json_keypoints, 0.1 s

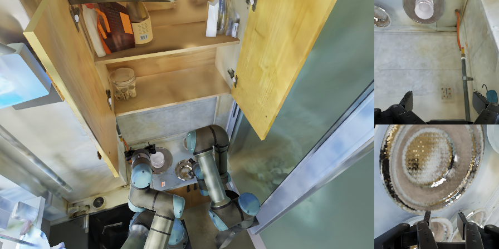R 480 -75 97, 65 -7 -75, 68 48 55, 42. L 377 267 638, 84 0 -54, 0 100 0, 88. Camera -224 203 1470, 62 -19 -76, -30 -95 0
{"right": {"points": [401.8, -66.3, 187.7, 459.1, -89.5, 80.3, 501.5, -59.7, 114.3]}, "left": {"points": [275.9, 266.3, 703.4, 376.6, 320.4, 638.3, 377.0, 212.8, 638.5]}}

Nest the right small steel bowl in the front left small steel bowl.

{"right": {"points": [386.7, -87.9, 181.1, 438.9, -109.4, 70.8, 486.4, -94.9, 107.8]}, "left": {"points": [275.9, 266.3, 703.5, 376.6, 320.4, 638.4, 377.0, 212.8, 638.5]}}
